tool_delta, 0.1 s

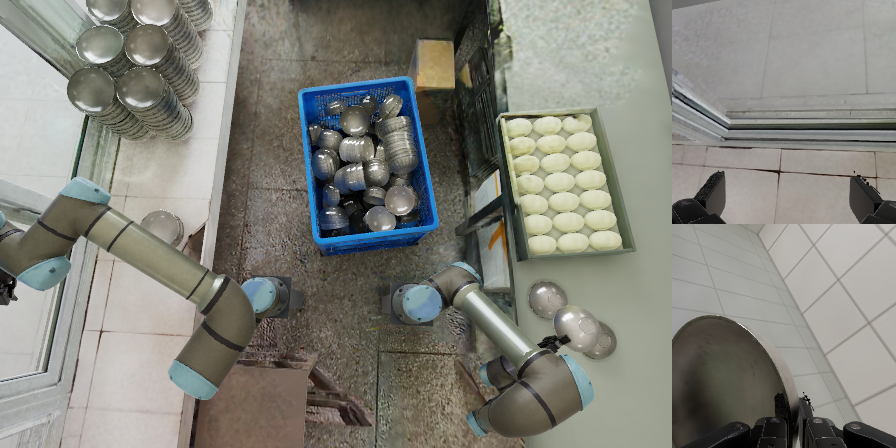R 676 1186 -94, 52 -71 47, -63 -69 -35, 10. L -803 880 64, -45 85 -28, -4 29 96, 87. Camera 1314, -3 97 22, 100 3 0

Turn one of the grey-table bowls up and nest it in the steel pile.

R525513553483508507490 L500500500500500500501
